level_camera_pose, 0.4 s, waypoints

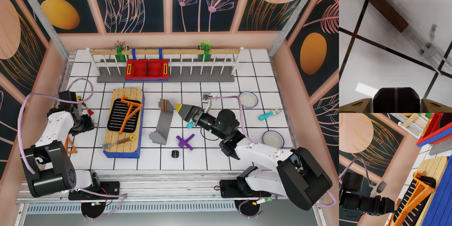R 47 732 428, -82 2 58, 34 83 45, 93. L -378 882 413, -10 96 25, 92 0 39, 31. Camera 945, 0 88 48, 100 0 0
R512683357418502558534583545093 L405721353490596525592500539031

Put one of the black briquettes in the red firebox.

L421693378497594535600502504018
